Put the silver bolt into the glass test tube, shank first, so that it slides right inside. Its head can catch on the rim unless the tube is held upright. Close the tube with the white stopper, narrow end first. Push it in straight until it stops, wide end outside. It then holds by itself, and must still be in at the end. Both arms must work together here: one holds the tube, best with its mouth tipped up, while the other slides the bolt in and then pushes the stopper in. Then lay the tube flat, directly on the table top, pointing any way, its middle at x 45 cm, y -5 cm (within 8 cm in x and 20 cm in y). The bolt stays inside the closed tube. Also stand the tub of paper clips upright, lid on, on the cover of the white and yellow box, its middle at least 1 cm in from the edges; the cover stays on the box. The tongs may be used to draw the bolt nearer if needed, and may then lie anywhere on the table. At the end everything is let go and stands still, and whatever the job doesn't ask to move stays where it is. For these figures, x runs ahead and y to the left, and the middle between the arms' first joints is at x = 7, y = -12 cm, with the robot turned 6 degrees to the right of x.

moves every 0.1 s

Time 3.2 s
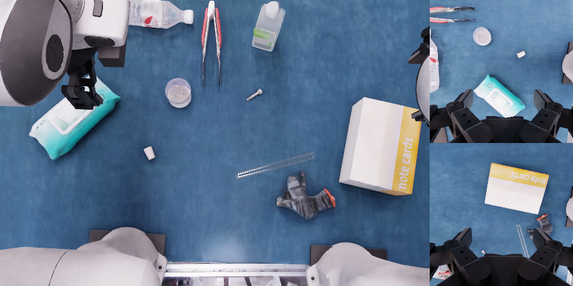C579 R579639298502600501496501400085e572556178 L453641304500600497497497400085e447554188

R494509498500499501460 L509507502500502500460
R488519497499499502460 L518514504500505500460
R473539495496494507460 L535527509500520499460
R458557493493489513469 L550540512500534499463
R448571487491485518478 L560548514499548498473
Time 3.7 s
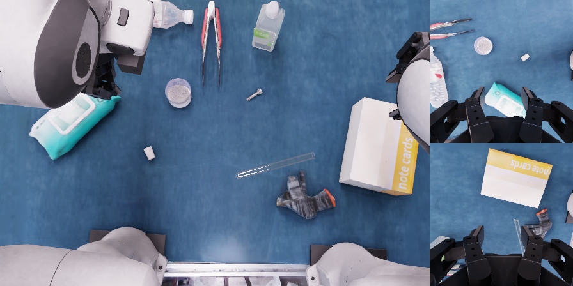C579 R572647296496600498502498400048e574555181 L461646306500600499476499403047e445553192

R446578483489484520488 L563552514498556498482
R449581476490484520500 L564553515498560499492
R453581471491485519500 L563552516498561499500
R457583468493488517500 L564552517498561499500
R461585467494490514500 L564551518498561499500
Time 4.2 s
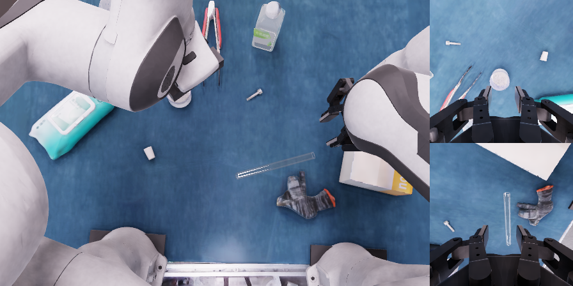C579 R553675287474595486521491403040e579550196 L484663310500600500416500445034e445548211

R469580472496493509500 L565550520498561499500
R476574478497495505500 L566550521498561499500
R485556486498497502500 L566550522498561500500
R492541492 L566550522498562500500
R498526497 L563550521499563500500
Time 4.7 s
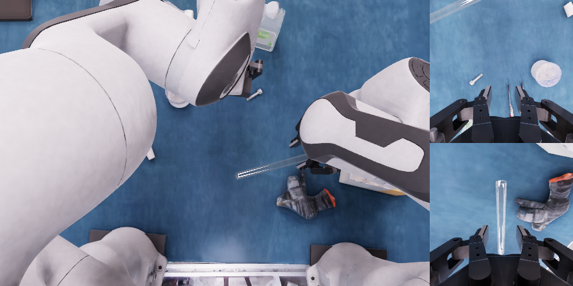C579 R545695279468593482526490404040e577547215 L507678316500600501402500521034e456548233

R500515500 L562550520499565500500
R500508503 L557552518499562501500
R500505503 L553552516499559501500
R500504503 L538549513499542501500
R500505501 L524545511499527501500
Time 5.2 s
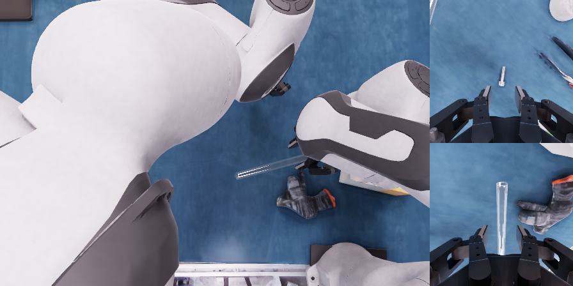C579 R545697279468593482527491404040e575548219 L525693320501600500438500578034e469554250

R501505500 L512532508500514501500
R500504500 L505520507500508501500
L503510505500504500500
L502505504
L502504503
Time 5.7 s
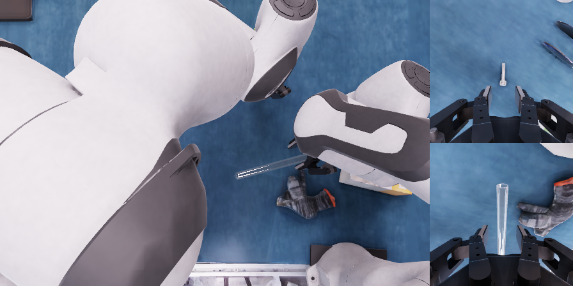C579 R545699280468593481527490404040e574548221 L527698321500600500444500583034e473557255

L501504503
L501505502
L501505502
L501504501
L501503501
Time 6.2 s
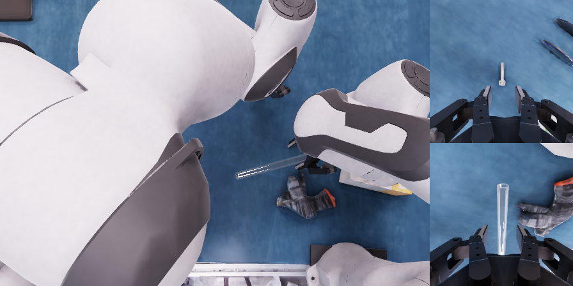C579 R545699280468593481527490404040e574548221 L527700322500600500445500584034e473558256

hold
hold
hold
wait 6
R498504498500500500493 L499505499
R497510497500500500493 L500510499
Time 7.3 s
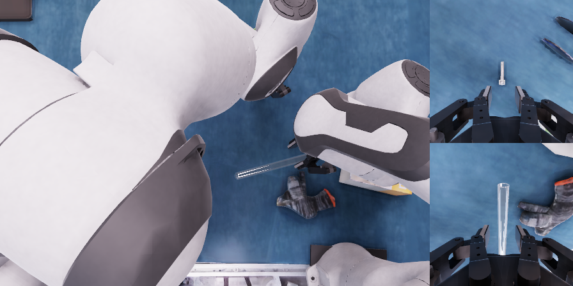C579 R544698280468593482527490404038e574548221 L527700322500600500445500584034e473558257

R494520495500500500495 L500519498500501500500
R493529494 L500527498
R495531493 L500528498
R497531494498498497500 L500526499
R498526497498498497500 L500520500e501510517
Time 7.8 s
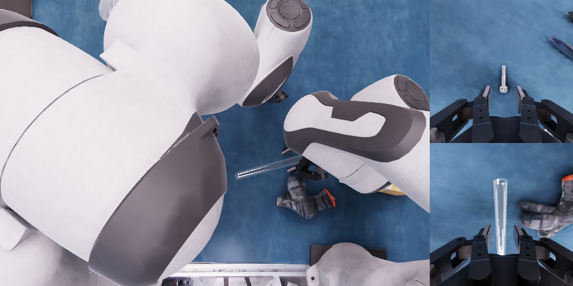C579 R542704277466592483525492404033e571549227 L527707321500600500447500585034e476561261

R497521500498498497500 L501514501e498508514
R498516502499499498500 L501508503
R498512503 L502504503
R499509503 L502502502
R499508503 L503502501
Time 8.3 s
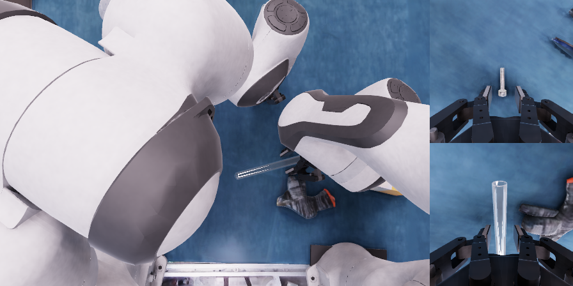C579 R541707277466593483525491404033e568550232 L527710321500600500448500585034e475562264

R499507502 L503502500
R499507502 L502502500
R499507501 L501502501
R499506501 L501502501
R500504501 L500502501
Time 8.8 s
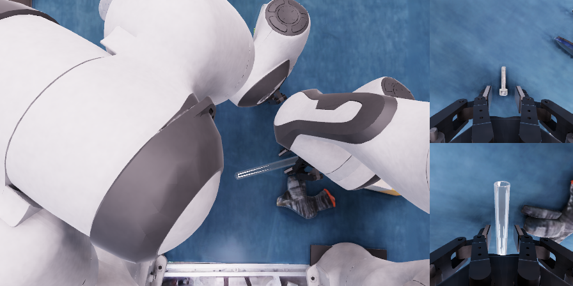C579 R541708277468593482526491404033e567550234 L527710321500600500446500584034e475563264

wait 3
R500498500
R500498500
R500498500
R500498500
R500498500
R500498500
R500498500
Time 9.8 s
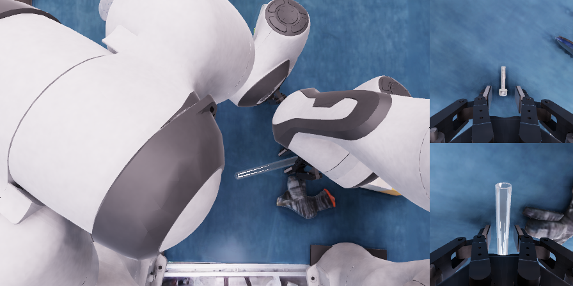C579 R541709278468593482526490404033e566551235 L527710322500600500446500584034e475563264

R500497500500500500467 L500499500500500500466
R500497500500500500467 L500499500500500500466
R500498500500500500471 L500499500500500500470
R501498499500500500481 L500499500500500500480
R501499498500500500482 L500499500500500500488
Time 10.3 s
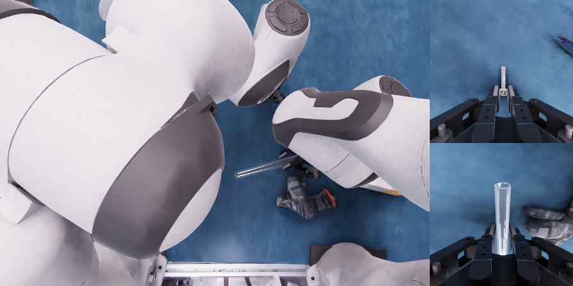C579 R541709278468593482526491404018e566550234 L527710322500600500446500584012e475563264

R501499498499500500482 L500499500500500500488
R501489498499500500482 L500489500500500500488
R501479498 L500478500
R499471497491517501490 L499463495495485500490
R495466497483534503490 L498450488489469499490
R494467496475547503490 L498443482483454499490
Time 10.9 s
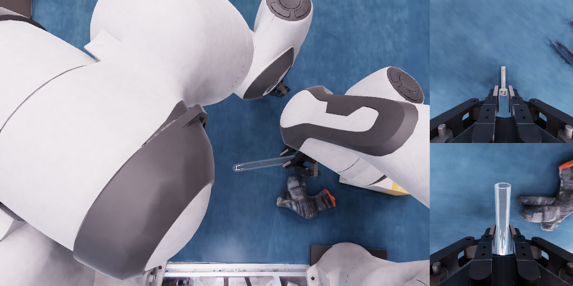C579 R540704278466592480515485402018e570549229 L528705322501600497437503578012e474561262

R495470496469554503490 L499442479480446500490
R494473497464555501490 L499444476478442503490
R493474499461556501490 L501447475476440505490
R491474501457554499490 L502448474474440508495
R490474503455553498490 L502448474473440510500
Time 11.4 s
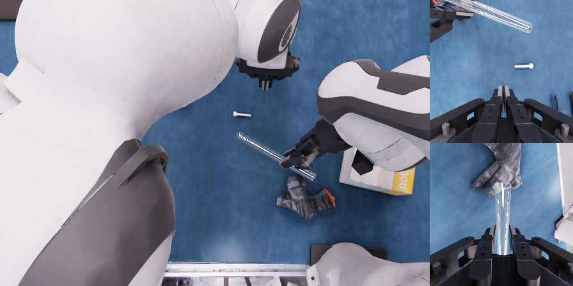C579 R538693277446580472449443435018e575548223 L527684316508596472401510506001e468555253

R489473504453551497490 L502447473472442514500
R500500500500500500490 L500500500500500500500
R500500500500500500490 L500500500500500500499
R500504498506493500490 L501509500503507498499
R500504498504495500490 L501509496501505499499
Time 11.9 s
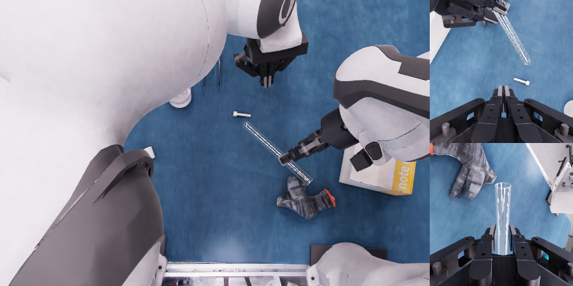C579 R537689277440575471437434460018e576548223 L526678315511593465402504480001e466554252

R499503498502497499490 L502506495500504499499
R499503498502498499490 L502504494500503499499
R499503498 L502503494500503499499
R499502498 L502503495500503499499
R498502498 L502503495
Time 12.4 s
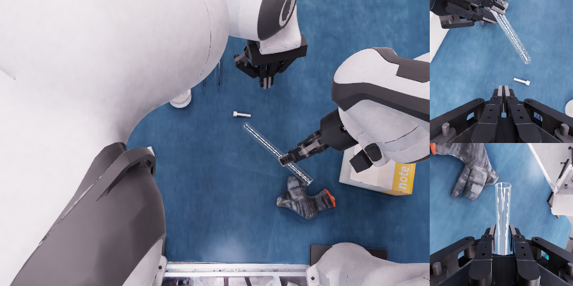C579 R537690277441575471437435458018e576548222 L526679314510593465402504482001e466554252

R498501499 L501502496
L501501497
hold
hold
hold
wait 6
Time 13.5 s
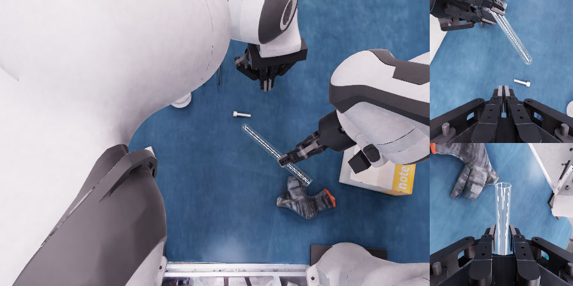C579 R537690276442576471437435457018e576548222 L527680313510593465402504483001e466554252

R503492502494503500490 L494507497501496501533
R507485503489506499490 L488514495501492502533
R511476504474514495490 L479521491504474508529
R515469506461520492490 L473524488506458513520
R518464508450524486490 L469523486508444515511
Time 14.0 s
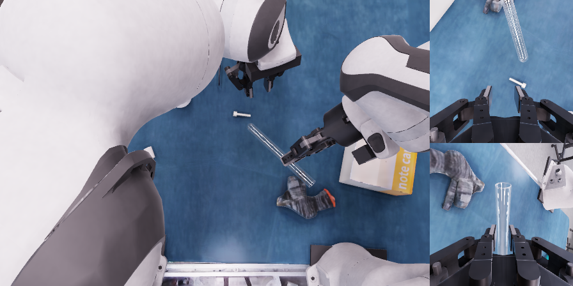C579 R538683276440570462431430482018e576548223 L522687313511595471409498459034e466553251

R521465509444525482490 L469518483509437515500
R523468510440523477490 L471514483510434513500
R523472510438521474490 L473512483510432511500
R523475510439517471490 L478514485509439508500
R524477511440514469490 L481516487508446505500
